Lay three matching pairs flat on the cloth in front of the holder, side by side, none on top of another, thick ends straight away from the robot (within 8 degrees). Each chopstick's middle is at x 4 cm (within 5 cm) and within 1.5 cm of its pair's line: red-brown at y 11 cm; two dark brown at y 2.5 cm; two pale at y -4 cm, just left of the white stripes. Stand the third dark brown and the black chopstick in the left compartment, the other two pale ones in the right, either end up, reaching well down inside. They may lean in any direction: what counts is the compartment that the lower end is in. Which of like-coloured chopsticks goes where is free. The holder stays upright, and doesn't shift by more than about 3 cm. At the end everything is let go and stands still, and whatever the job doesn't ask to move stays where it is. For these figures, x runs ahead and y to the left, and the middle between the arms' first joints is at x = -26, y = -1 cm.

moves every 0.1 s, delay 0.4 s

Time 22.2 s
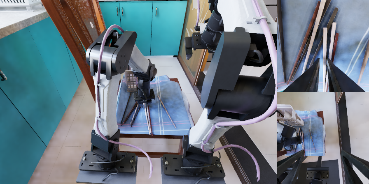C539 R556563373505587549600498495090 L502639386499599511600500509016

L499503498
hold
hold
hold
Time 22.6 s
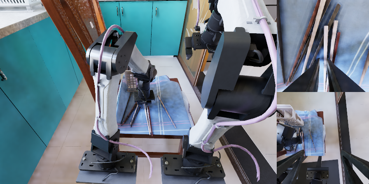C539 R556563373505587549600498495090 L501640385499599510600500509016

L500500500499501499483
L500501499499501500483
L500500500500501500494
L500500500500501499495
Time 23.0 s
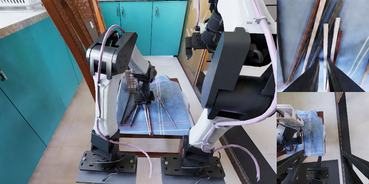C539 R556563373505587549600498495090 L501640384499600510600500509016

L500500500500501499495
L500493499
L500485499
L500466500506500500495
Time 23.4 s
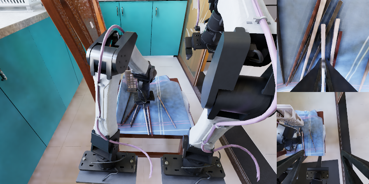C539 R556563373505587549600498495090 L501640385499600510600500509005

L501448501512500501495
L502429504521500501495
L501422504525500502495
L500446500518499503495
